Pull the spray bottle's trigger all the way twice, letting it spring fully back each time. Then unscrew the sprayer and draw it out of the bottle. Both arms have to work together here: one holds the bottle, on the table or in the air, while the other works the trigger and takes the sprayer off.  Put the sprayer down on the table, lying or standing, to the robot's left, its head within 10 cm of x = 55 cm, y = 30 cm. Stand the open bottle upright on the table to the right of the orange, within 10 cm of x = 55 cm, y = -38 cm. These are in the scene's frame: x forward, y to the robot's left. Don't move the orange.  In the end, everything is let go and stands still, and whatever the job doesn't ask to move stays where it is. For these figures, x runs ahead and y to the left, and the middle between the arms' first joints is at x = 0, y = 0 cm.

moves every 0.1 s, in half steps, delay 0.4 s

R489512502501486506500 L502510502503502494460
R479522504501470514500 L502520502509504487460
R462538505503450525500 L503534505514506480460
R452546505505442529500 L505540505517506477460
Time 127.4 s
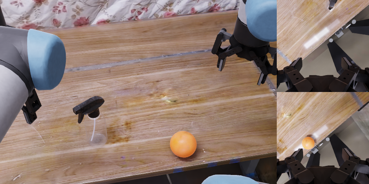C546 R558639396501600501586500449085 L434640369500600497587498451085

R446556504508436532500 L509544508519508475460
R444556506510436532500 L511544508521508475460
R442556505512436533500 L513544509521510477474
R438556505514438533500 L513544509523510478489
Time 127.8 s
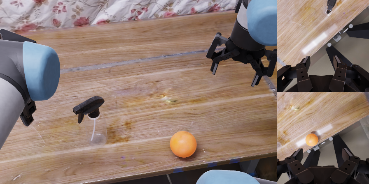C546 R552644398488599502596513474085 L435645370511599505585493448041

R436556504518440532500 L514544511522510480500
R436556504522442535500 L516544513524510480500
R432556505526444533500 L519544516524512482500
R430556503528444536500 L521544516523512484499
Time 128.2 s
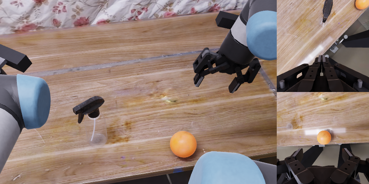C546 R541653399467594501593533515085 L437652373526595517580488441001

R426556502532446535500 L523542519523512486499
R426554502532448535500 L523542519523510486499
R420556503536452533500 L525542521525512486499
R418554503538454536500 L525542521525512486499
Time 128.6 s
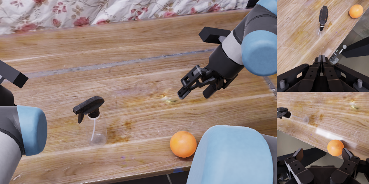C546 R529662401447585500572545553085 L440660376539587530574489434001

R416556500540456536500 L523538519522510490499
R416554500542458534500 L520534514520508492499
R413554500545462533500 L517524509513506494499
R410554501546466535500 L513520507509506496499
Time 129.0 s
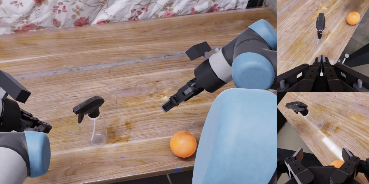C546 R515672402430572499541541581085 L445666380548578540568495427001

R419548499541472532500 L506512501
R427544498536476527500 L502508498
R448530496525484519500 L501504496
R460524495520490514500 L501504496
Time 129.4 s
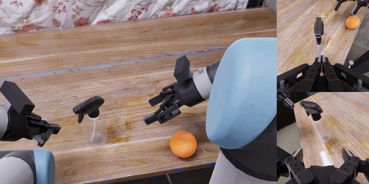C546 R500681403417555499512520597085 L448670383554571546565500424001

R481512494509496508500 L501504496
R489508492 L501504496
R497504493 L501504496
R499504494
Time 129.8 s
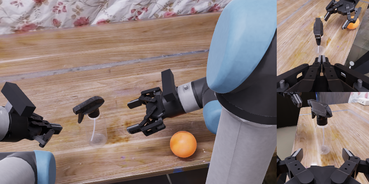C546 R489687404410543498499501600085 L448671383554570546565500424001

R499504496
R499502496
R499502496
R499502496
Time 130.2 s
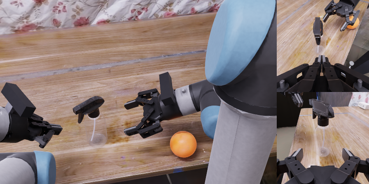C546 R488687404409542498498499600085 L448671383554571546565500424001

R499502496
R499502496
R499502496
R499502496
R499502496
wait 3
R480506500498500498500 L501504506
R461512503 L504510511
R440520505 L507516518500498500499
R436524504500500498500 L510518520
R432526503 L510520524
R434526504 L510522524500498500499
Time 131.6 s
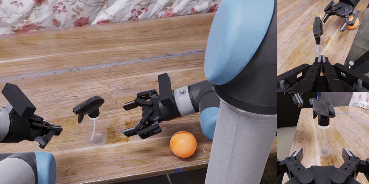C546 R485688404410543498498500600085 L449672384554571546565500424001

R440524503 L508520522
R447522502500500502500 L506516520
R463518501 L506512513
R473514503 L504508511500498500499
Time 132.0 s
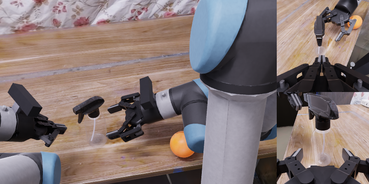C546 R473693404410543498498500600085 L451676387554571546565500424001

R487506502500500502460 L501504506
R493502503500500500460 L499502504
R500500502500500500460
R502500502500500500460
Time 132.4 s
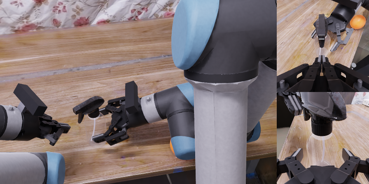C546 R465696404410543498498500600085 L452678390554571546566499425001

R502500502502500500460
R502500502502500500460
R502500502500500500460
hold
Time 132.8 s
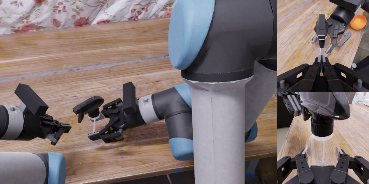C546 R465697404409542498498500600056 L452678390553571547566499425001

hold
hold
hold
R501500504
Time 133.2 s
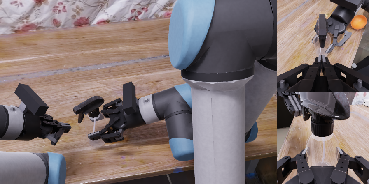C546 R465697404409542497497501600056 L452678390553571547566499425001

R500502502
hold
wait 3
L507500507
L515502515
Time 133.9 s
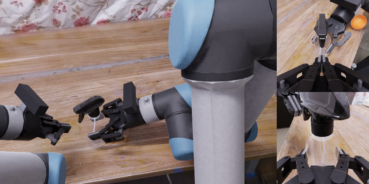C546 R465697404409542498497500600056 L452678390553571547566499425001

L521504518
L523504519
L525502519
L528500524
L523500519
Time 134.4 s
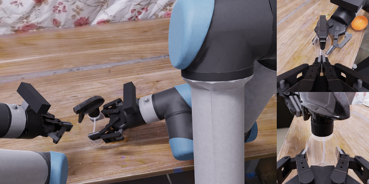C546 R465697404409542498497500600056 L454679392553571547567500425001

L518500514
L509500506
L506500503
hold
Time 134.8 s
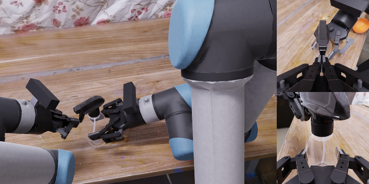C546 R465697404409542498497500600056 L458679396553571547567499425001

hold
L494500491
L483500483
L474500477
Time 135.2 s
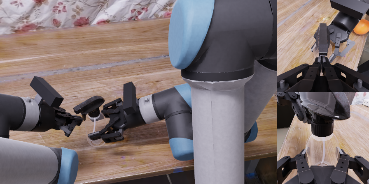C546 R465697404409542498497500600056 L459679397553571547567499425001

L474500477
L483500483
L494500491
L509502506
L519502516
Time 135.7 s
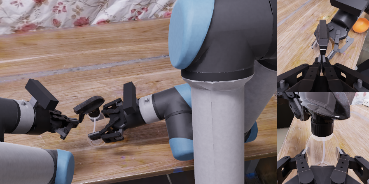C546 R465697404409542498497500600056 L455679394553571547566500425001

L526502521
L525500519
L514500511
L505500505
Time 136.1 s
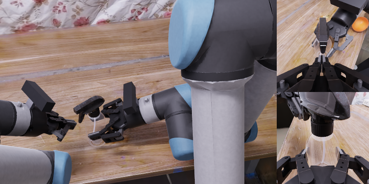C546 R465697404409542498497500600056 L456679394553571547566500425001

hold
hold
hold
hold
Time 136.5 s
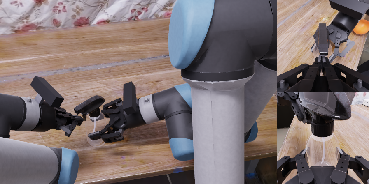C546 R465697404409542498498500600056 L459679397553571547566500425001

L492500490
L481500482
L474500477500500500540
L474500477500500500540
L487492485492498511540
L497484493484498519540
L514476511474500532528
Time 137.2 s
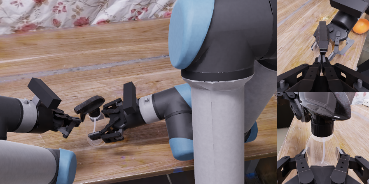C546 R465697404409542498498500600056 L457679395553571547566500425003

L525476521467500534515
L538480534466500538500
L542486536467498536500
L544496537466500538500
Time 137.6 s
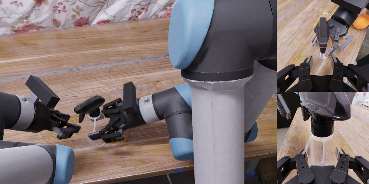C546 R465697404409542498498500600056 L455677394545579541567500426053

L544502537464498538500
L533508529469500535500
L525510521472498531500
L511510508479500523500
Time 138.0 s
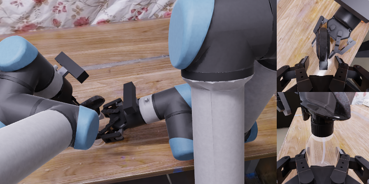C546 R465697404409542498498500600056 L463674400524595521567500426056

L506508503484500517500
L498506498492500509500
hold
hold
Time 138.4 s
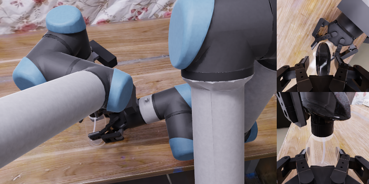C546 R465697404409542498498500600056 L468675405504600503568500426056

hold
hold
L500500500500500500460
L500500500500500500460
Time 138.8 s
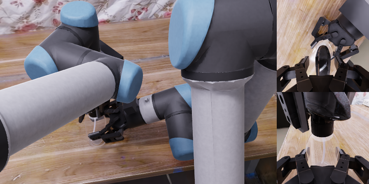C546 R465697404409542498498500600056 L468676405500600500568500426056

L500500500500500500460
L500500500500500500462
L500500500500500500470
L500500500500500500470
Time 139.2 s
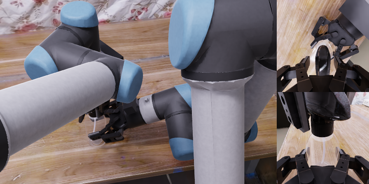C546 R465697404409542498498500600056 L468676405500600500568500426038

L500500500500500500470
hold
hold
hold
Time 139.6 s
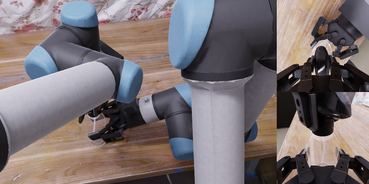C546 R465697404409542498498500600056 L468676405500600500568500426030

hold
L500500500500472500490
L500500500500446500490
L500500500500412500490
L500498500500398500490
L500498500500384500490
L500498500500384500490
L500494500500386500490
L500492500500390500490
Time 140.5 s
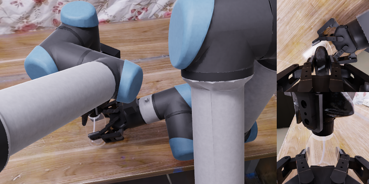C546 R465697404409542498498500600056 L468676405500600500594500465030

L500486500500402500490
L500484500500412500490
L500464500500430500490
L500450500502442500490
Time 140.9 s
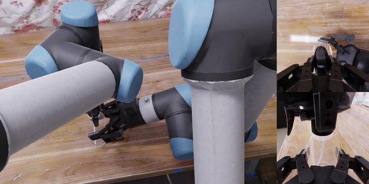C546 R465697404409542498498500600056 L468676405500600500593500537030

L498426502502462498490
L497416504502476498490
L493406507500490498490
L490406508
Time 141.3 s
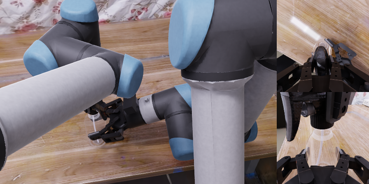C546 R465697404409542498498500600056 L468671405499600499565501576030

L486408510
L486412512
L488422508
L493430507
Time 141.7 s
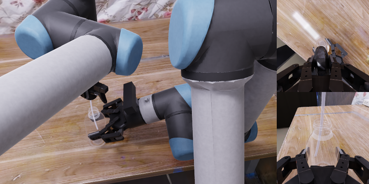C546 R465697404409542498498500600056 L467655406500600500556500583030

L496446501
L498458500
L498476498
L498488500
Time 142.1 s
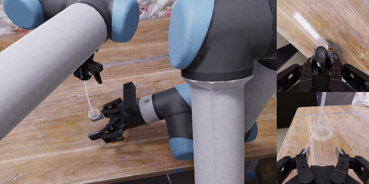C546 R465697404409542498498500600056 L465641407500600500556500583030

L498496500
hold
hold
hold
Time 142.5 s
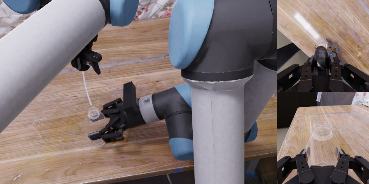C546 R465697404409542498498500600056 L465636407500600500556500583030

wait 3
R522486510500506500490 L481502505493490513490
R547472523500514500490 L460506507487482528490
R586466543500524500490 L432522514479472547490
R608470555500530500490 L419536517477468559490
R625478562502534500490 L413554520478468565490
R625480562502536500490 L413564520481472568490
R625486562502536500490 L415580520483480566490
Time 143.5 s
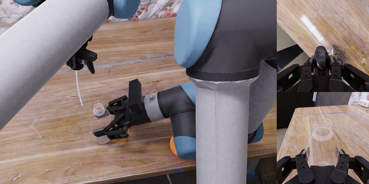C546 R472693408409542504505501600056 L459637408486599492547514587030

R627486563500536500490 L415588520485484566490
R627490563500536500490 L417600519488490563490
R627492561502536500490 L415604519490494561490
R627494561502536500490 L417612519493502558490
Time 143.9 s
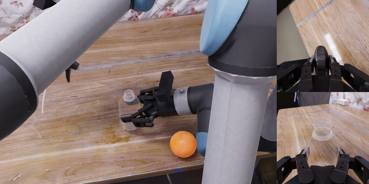C546 R494691419413542524527500596056 L442647412450583474519539590030

R627496561502534500490 L417614519493506558490
R627498563500536500490 L419618517494512554490
R627502563500536500490 L419618517493514549490
R627504563500536500490 L430606515494518542490
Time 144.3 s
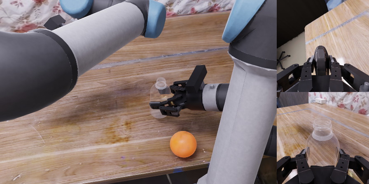C546 R517690431420542543548500588056 L427665416424556468498548588030

R629506561500534500490 L439594513495516536490
R629510561500536500490 L453570509497514524490
R629514561500536500490 L462556505497512518490
R608518553500530500490 L482538501497506507490
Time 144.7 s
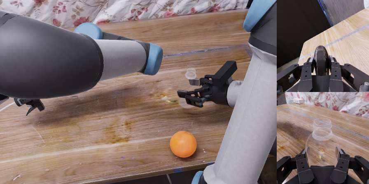C546 R543690443433542562568500573056 L412688420407526475490549587030

R589518543500524500490 L492532499
R558516527500516500490 L498522498
R543516518502512500490 L498518498
R522512510 L498512498
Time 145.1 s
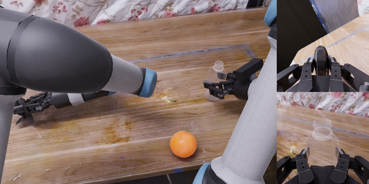C546 R563693453446542573581501559056 L406696421403516481491549587030

R515510507 L498508498
R506504503 L498506498
L498506498
L498504498
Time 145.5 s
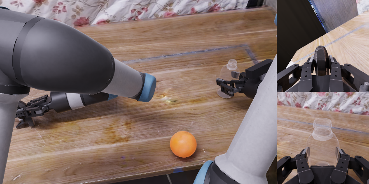C546 R571696456452542577585501552056 L406699421403516480491549587030

hold
hold
hold
hold
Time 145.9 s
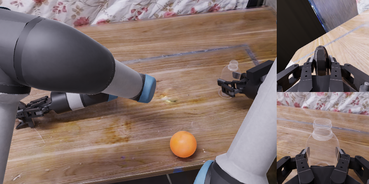C546 R571697457452542577585500553056 L406700421403516480490550586030

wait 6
R504500501498502500529 L500500500500500500540
R504500501498502500529 L500500500500500500540
R504500501500502500529 L500500500500500500540
R502500500500500500520 L500500500500500500530
R502498500500500500507 L500500500500500500518
L500500500500500500506
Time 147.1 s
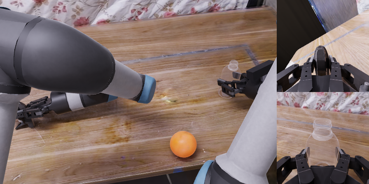C546 R571697457453542577585501552064 L406700421403516480490550586040

R502496500
R502496500
R502496500
R502496500
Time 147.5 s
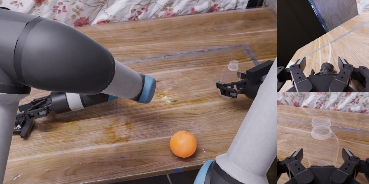C546 R571697457452543577585501552084 L406700421403516480490550586070

R502496500
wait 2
R506492491 L514498503
R512486482 L527496507
R521474465 L553494512
R526466458 L566492515
R529454453 L581486515
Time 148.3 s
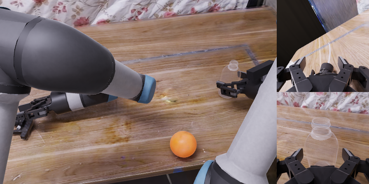C546 R572697456453542577585501552084 L406700421403516480490550586070

R527446456 L580478517
R521440463 L570466515
R515440472 L559458513
R510450481 L541460508
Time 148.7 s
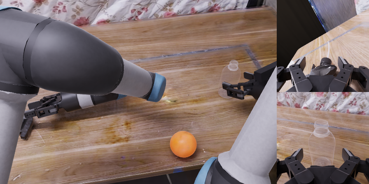C546 R576691450453542577585501552084 L416698423403516480490550586070

R507460487 L529466506
R503480494 L516478503
R500492498 L507488503
L504494503
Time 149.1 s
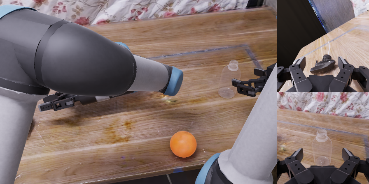C546 R579681444453542577585501552084 L427692425403516480490550586070

L504494503
L504494503
L504494503
L504496501
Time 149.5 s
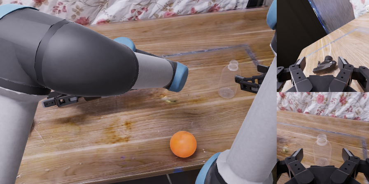C546 R580678443453542577585500552084 L428690425403516480490550586070

hold
hold
hold
hold
hold
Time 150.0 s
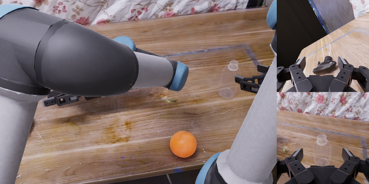C546 R580678443453542577585500552084 L429689426403516480490550586070

hold
hold
hold
hold
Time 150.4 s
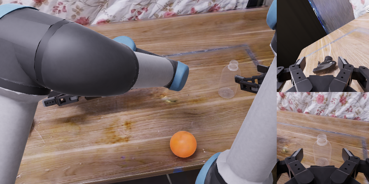C546 R580678443453542577585500552084 L429689426403516480490550586070

hold
hold
hold
hold
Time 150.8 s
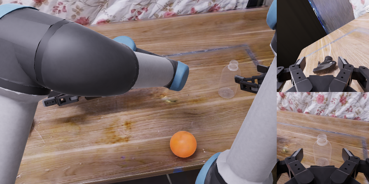C546 R580678443453542577585500552084 L429689426403516480490550586070

hold
hold
hold
hold
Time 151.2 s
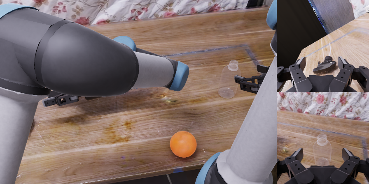C546 R580678443453542577585500552084 L429689426403516480490550586070

done
